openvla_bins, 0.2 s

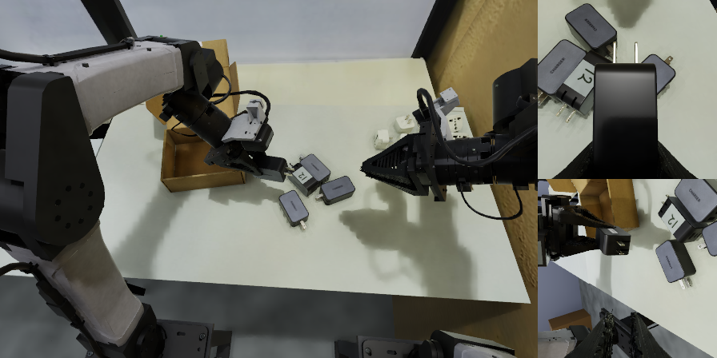R 154 -16 424, -75 4 66, 59 48 64, 13. L -18 -26 538, 68 56 48, -35 82 -46, 29. Camera 567, -5 -47 -88

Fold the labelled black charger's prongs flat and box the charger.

98 132 149 121 103 138 0 125 126 130 126 132 126 48
